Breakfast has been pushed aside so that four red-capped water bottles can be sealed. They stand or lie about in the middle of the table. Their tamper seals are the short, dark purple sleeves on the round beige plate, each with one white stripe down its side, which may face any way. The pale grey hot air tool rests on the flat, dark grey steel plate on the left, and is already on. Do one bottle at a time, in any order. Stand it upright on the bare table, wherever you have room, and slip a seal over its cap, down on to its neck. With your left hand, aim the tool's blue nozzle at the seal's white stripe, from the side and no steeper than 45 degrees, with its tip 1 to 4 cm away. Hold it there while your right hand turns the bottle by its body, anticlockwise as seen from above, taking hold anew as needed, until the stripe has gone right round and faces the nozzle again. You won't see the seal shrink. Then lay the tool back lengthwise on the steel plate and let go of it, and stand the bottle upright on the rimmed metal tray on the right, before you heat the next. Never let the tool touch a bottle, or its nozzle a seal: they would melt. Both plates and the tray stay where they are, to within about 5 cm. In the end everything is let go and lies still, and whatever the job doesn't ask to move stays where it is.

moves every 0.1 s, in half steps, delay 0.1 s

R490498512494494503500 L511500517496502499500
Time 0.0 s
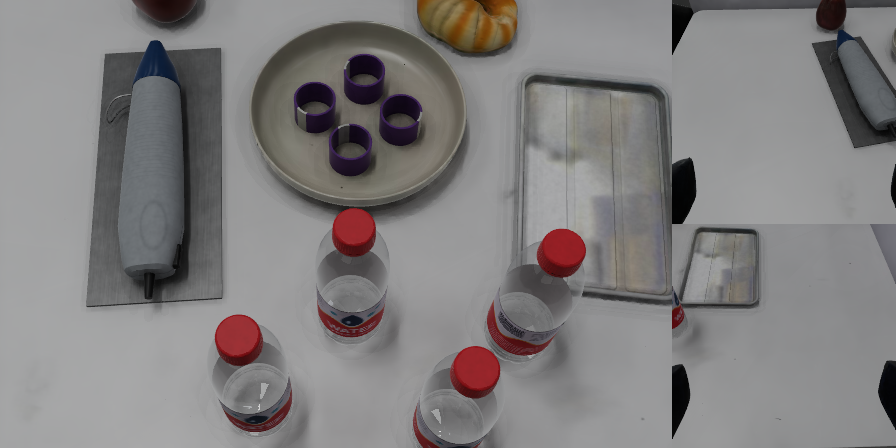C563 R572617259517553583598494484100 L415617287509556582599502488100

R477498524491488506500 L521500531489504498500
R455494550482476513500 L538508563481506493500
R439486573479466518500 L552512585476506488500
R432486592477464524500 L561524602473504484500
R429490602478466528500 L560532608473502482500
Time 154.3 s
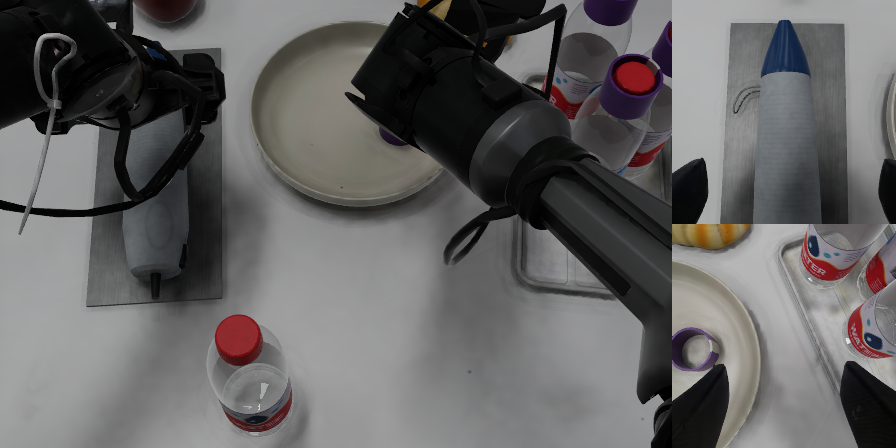C563 R527641349531582547587495452058 L458645352496589545600501508087

R429556586505482505500 L498502498
R444558570505484505500
R466548542505490503500
R478538526505492503500
R488518514505496505500
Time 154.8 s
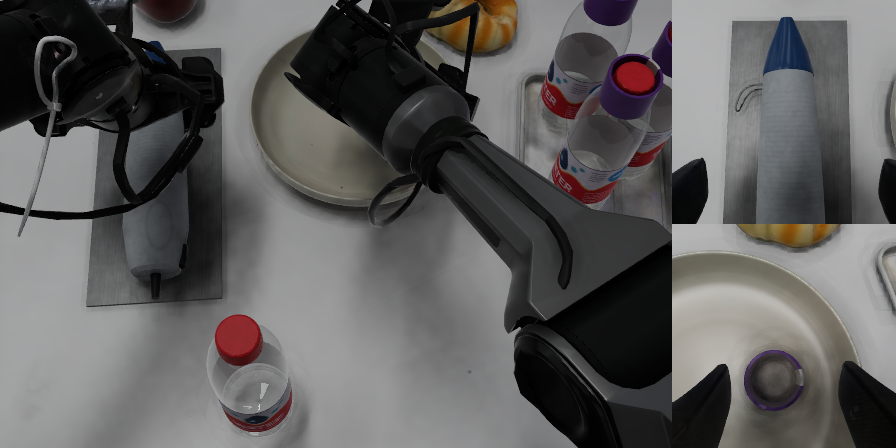C563 R516655362526583550591495459057 L457646352495589544600501508087

R490500512507498505500
R494490511507498503500
R497490509507498503500
R497492509504498501500
R497492509
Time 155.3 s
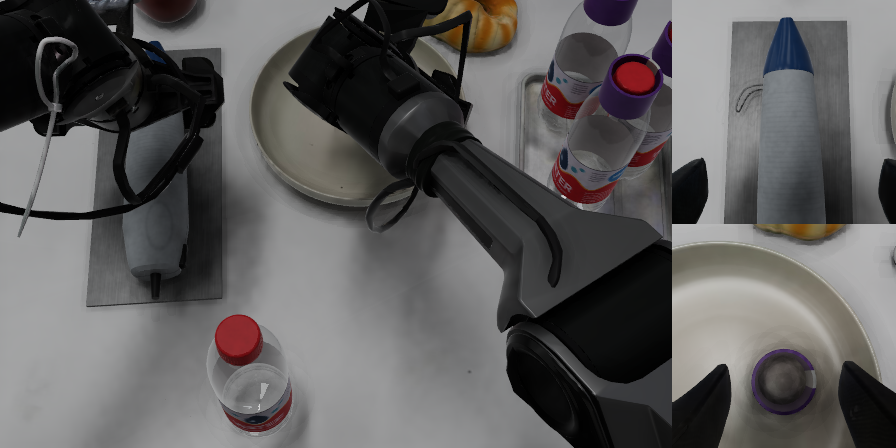C563 R514657363525583550592497460057 L457646352495589545600502508087

R497490507
R497490507
R499490506
R497490507
R497490507
R499490506
R497490507
R499490506
R499490506
R499490506
R497490507
R497490507
R499490506
R497490507
R499490506
R499490506
R497490507
R499490506
R499490506
R499506506
R501520508
R501540508
R505556505
R505554505
R505544503
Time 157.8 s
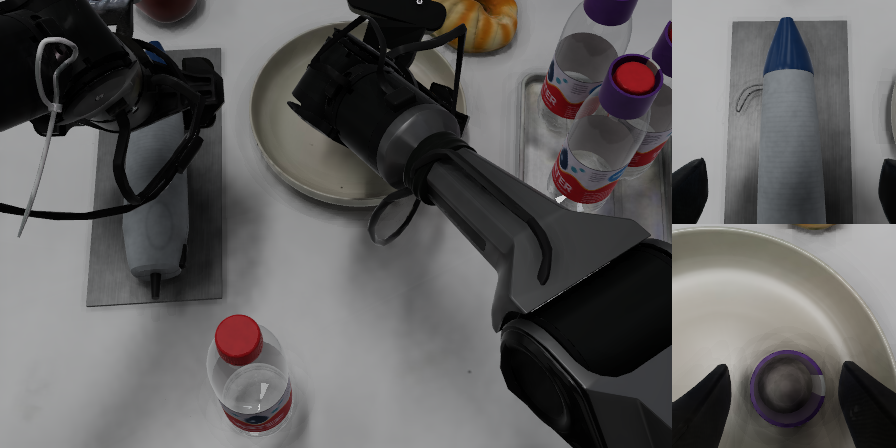C563 R515664364525583551592497460056 L457646352495589545600502507087

R503524504504498501495
R501508504504498501495
R499502504502498502493
R499498504502500502493
R499498504502500502493
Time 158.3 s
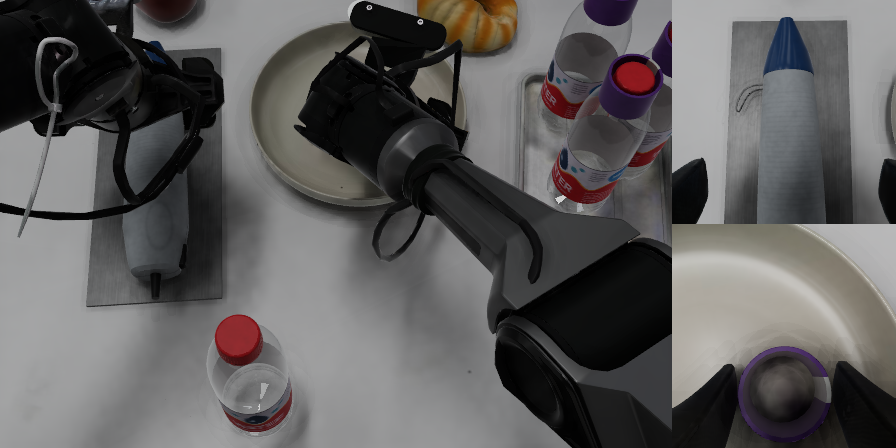C563 R515668364525582551592497461048 L457646352495589545600502507087

R499498504502500502493
R499498504502498502493
R499498504502500502493
R499498504502500502493
R498498502502500502495
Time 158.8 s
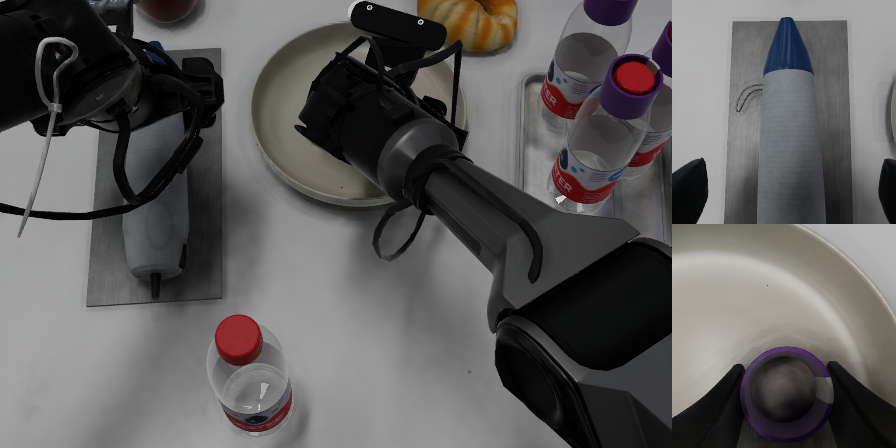C563 R515668364524582551592497460040 L457646352495589545600502507087

R498498502502498502495
R498478502502498500506
R498458502
R495430495498490500500
R488408488496484501500
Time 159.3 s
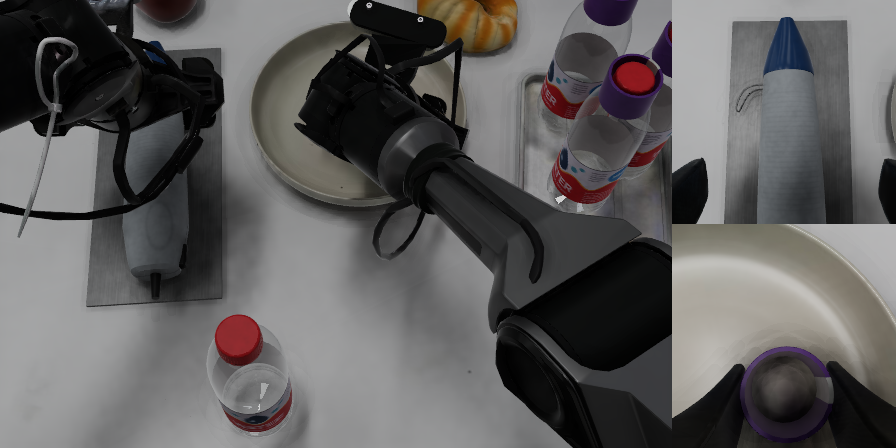C563 R515666364524582552592497461040 L457646352495589545600502507087

R474400466490464502500
R463406445486446502500
R455418422484430501500
R449428411484420501500
R442432404490414502500
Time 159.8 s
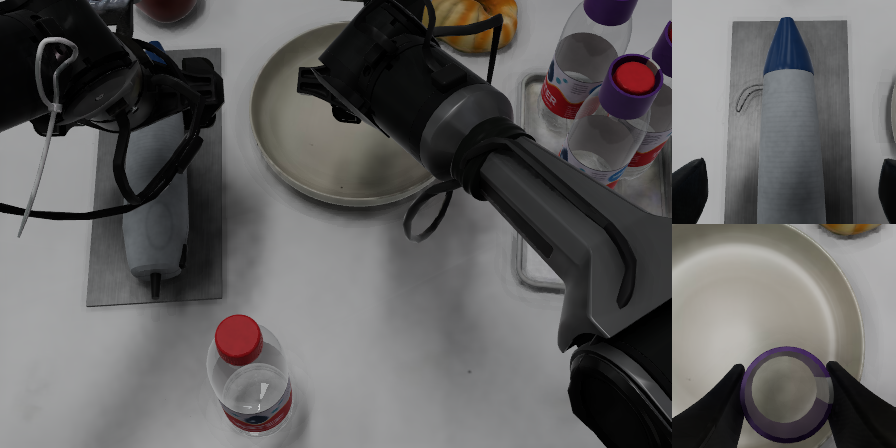C563 R511648355509587548599495491040 L457646352495589545600502507087

R438430403496412503500
R438430401500412502500
R440428400505414503500
R441430398507414503500
R441430396509414505500
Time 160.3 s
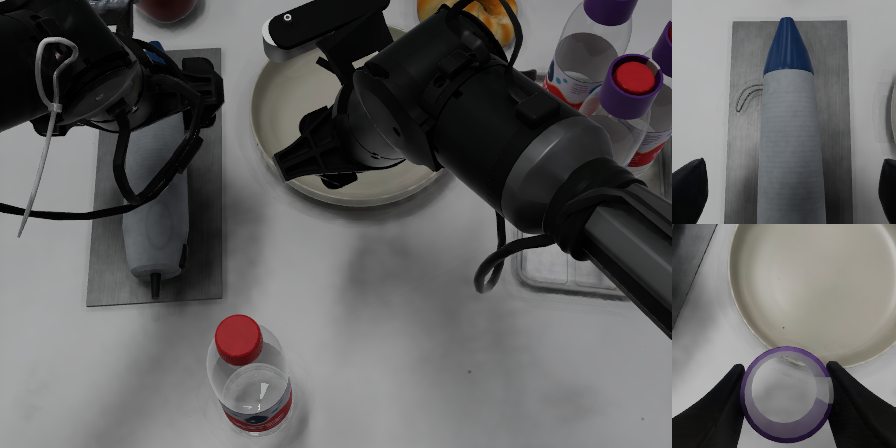C563 R501635335482589541587496549040 L457646352495589545600502507087

R443434394511414506500 L500512500
R444438389509414509500 L500526500
R445446385506414509500 L502542500
R447452383504412510500 L505556503
R449460387502418512500 L507566503502498498500
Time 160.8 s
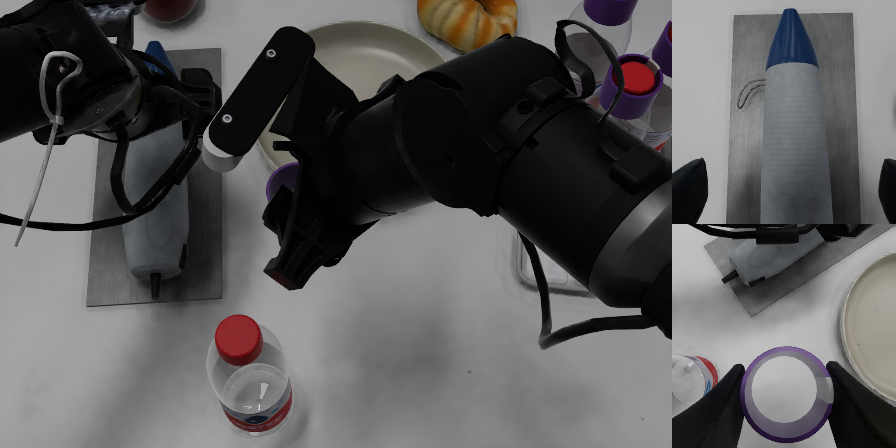C563 R491622315456586526544495590040 L457649351494589544600503507087

R452466392498422514500 L509570503
R461478411496438515500 L509566503
R468488428494450513500 L509562503499496496500
R478502451493470507500 L507550503
R487516468490482502500 L507540503
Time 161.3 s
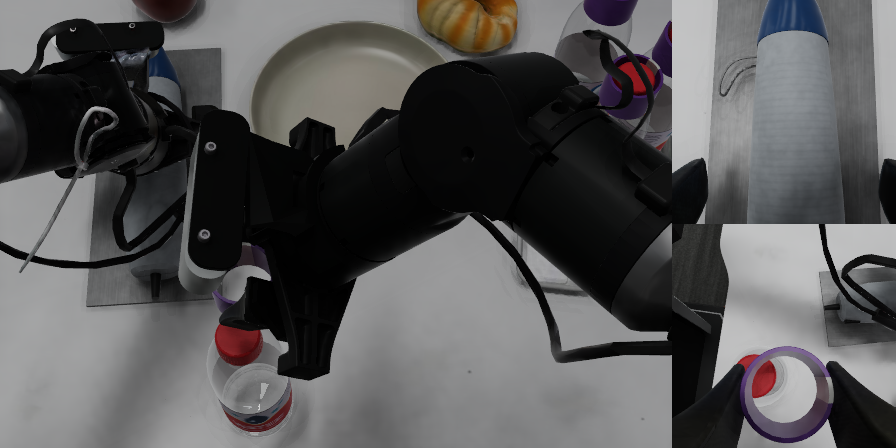C563 R483617298443582502500498600040 L457661351494589545600503508087

R491518481492492499500 L506526501
R494514485494494501500 L504516501
R496506488 L504510501
R496502488 L504510499
R496502490 L504510499
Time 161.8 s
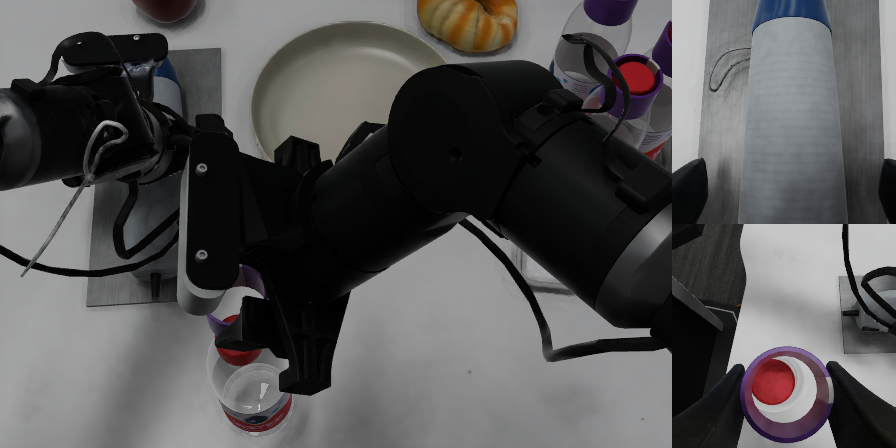C563 R482619296443582497495500600040 L457664351494589545600502509087

R496502490 L504510499
R496502490 L504510499
R496502490 L504508501
R496502490 L502508500
R497500492 L502504500
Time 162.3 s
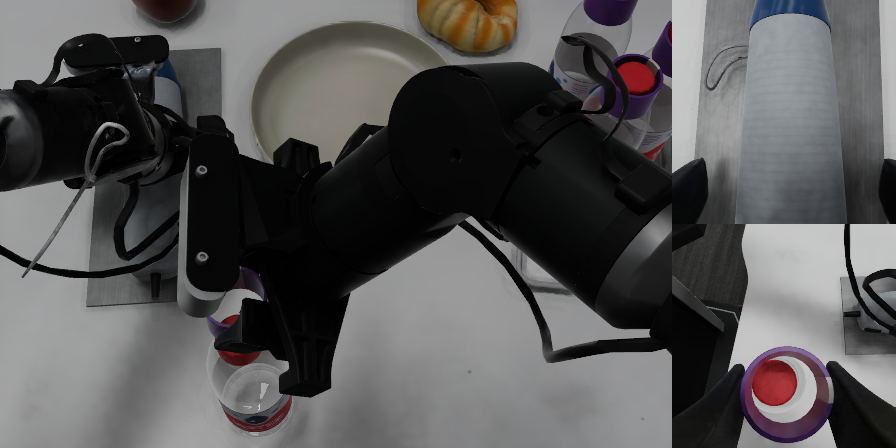C563 R482619295443582496495501600040 L457665351494589545600502509087

R497500494
hold
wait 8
R498504500500500498500
R498512498497500496500
R498518498
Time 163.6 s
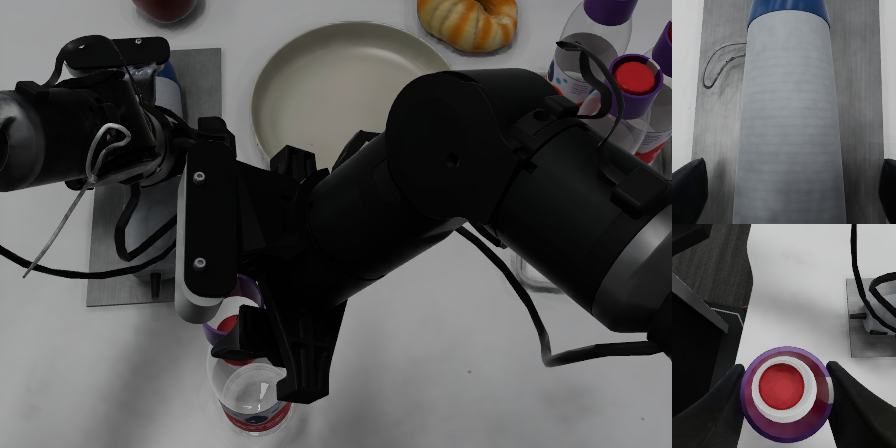C563 R481620294443582495494502600040 L457665351494589545600502509087

R498524500495500495500
R500520502495500495500
R500514502
R500508502
R501504504
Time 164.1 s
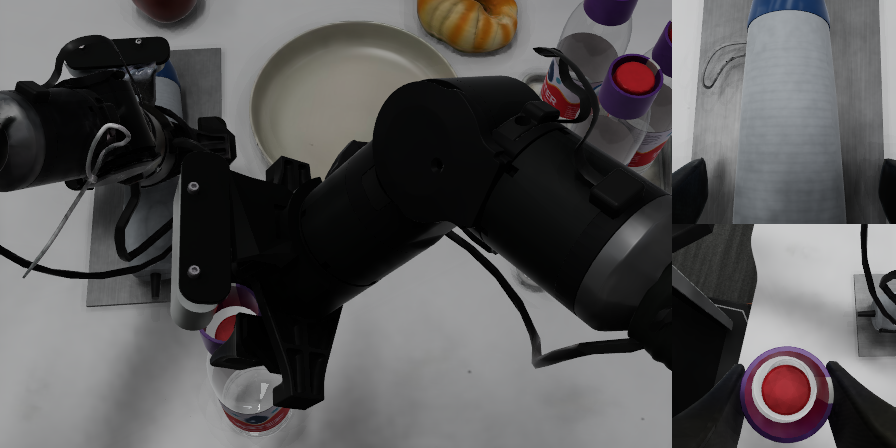C563 R481622294444583493493504600040 L457665351494589545600502509087

R501504504
R501504504
R501504504
R501504504
R501502504
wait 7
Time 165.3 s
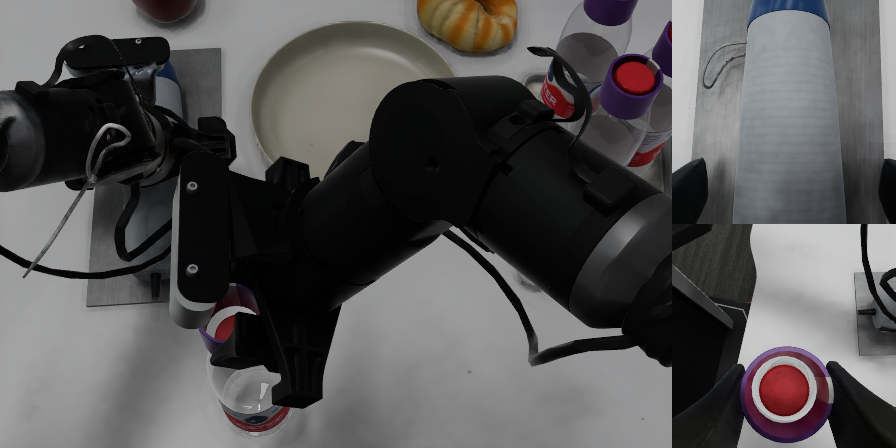C563 R481623294445583493494505600040 L457665351494589545600502509087

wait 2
R500504502
R502508502498502500500
R502512500498502498500
R502514498
R502518498495500497500
R502520498495500497500
R502522498
R502522498
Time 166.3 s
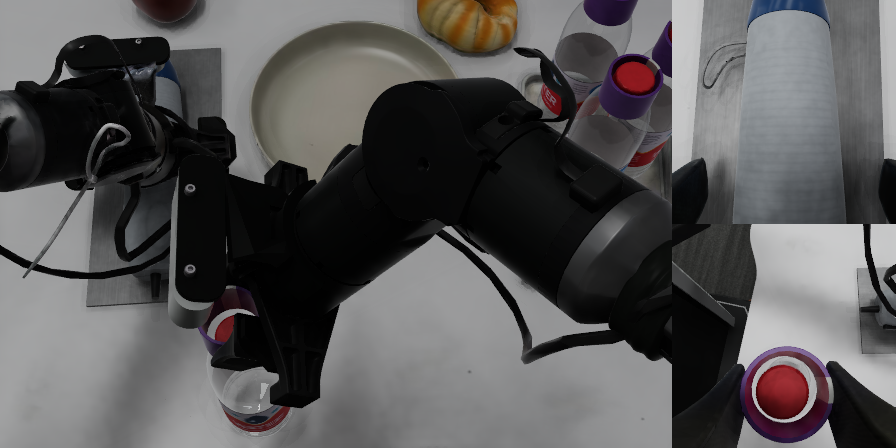C563 R481625294446584491494506600040 L457665351494589545600502509087

R504522497
R502524498
R500524500
R500522500
R500520500
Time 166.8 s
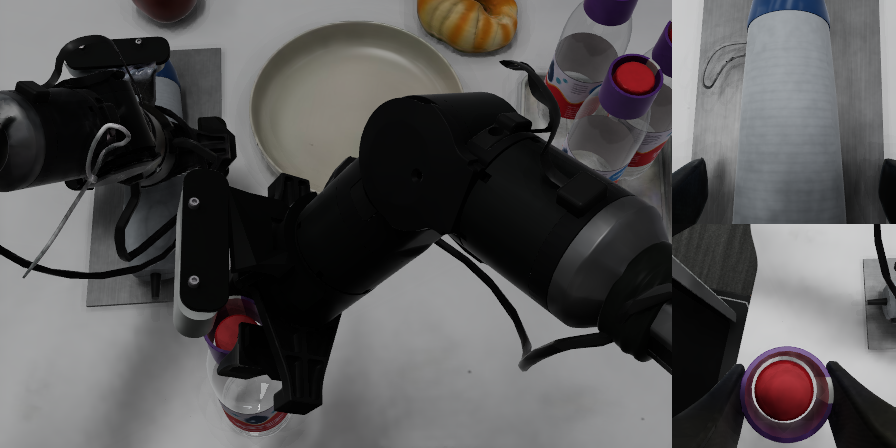C563 R481629294447584491494507600040 L457665351494589545600502509087

R500520500
R498520500
R498520500
R500522500
R502522498
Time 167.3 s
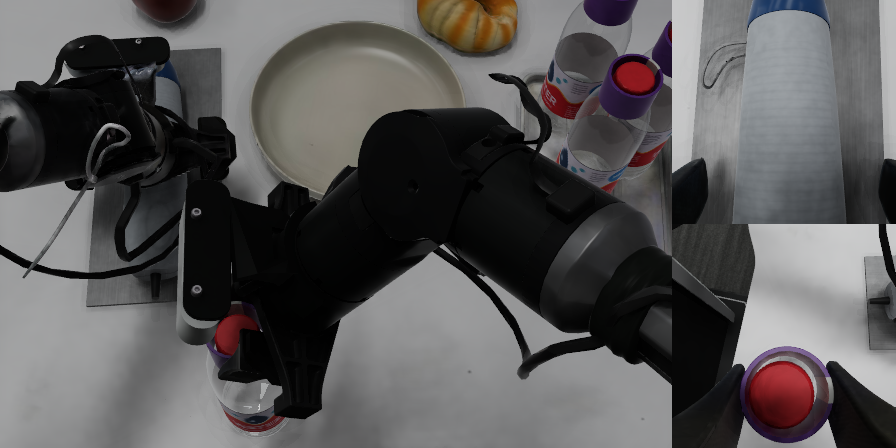C563 R481631294447584491493506600040 L457665351494589545600502509087

R502522498
R500500500500500500500
hold
hold
hold
R500502500500500500540
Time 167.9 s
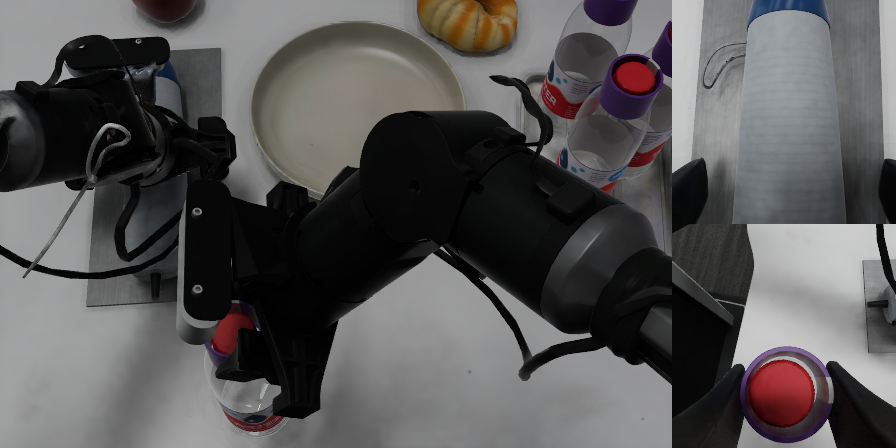C563 R481631294446583491494506600040 L457665351494589545600502509087

R500500500500500500540
R500500500500500500532
R500500500500500500512
R500508500500516502500
R500514502502530502500
